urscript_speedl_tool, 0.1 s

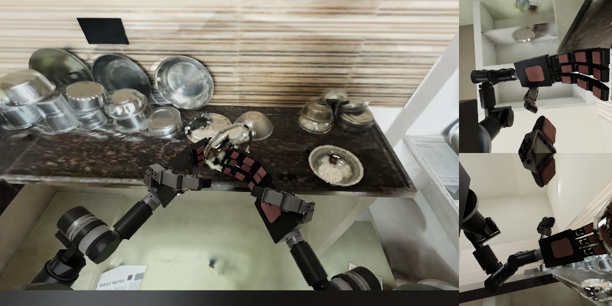R 36 470 299, -20 -85 49, -79 44 43, 117, tips -35 84 169, 64 206 223, 71 228 193, 66 252 166. L -41 484 337, 65 -75 14, -62 -62 -48, 117, tips -32 -92 163, 62 -216 209, 59 -243 184, 54 -260 151. Base. Camera 685, 0 75 66, 100 1 0

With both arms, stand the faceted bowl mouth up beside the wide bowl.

speedl(in_tool([0.025, -0.023, -0.009, 0.18, 0.23, 0.18]), a=5) # right
rq_move(0) # right
set_thumb([0.000, 0.000, 0.000]) # right
set_index([0.000, 0.000, 0.000]) # right
set_middle([0.000, 0.000, 0.000]) # right
set_ring([0.000, 0.000, 0.000]) # right
speedl(in_tool([-0.018, -0.021, 0.000, 0.00, -0.15, 0.07]), a=5) # left
rq_move(11) # left
set_thumb([0.000, 0.000, 0.000]) # left
set_index([0.000, 0.000, 0.000]) # left
set_middle([0.000, 0.000, 0.000]) # left
set_ring([0.000, 0.000, 0.000]) # left
set_base([0.000, 0.000, 0.00])
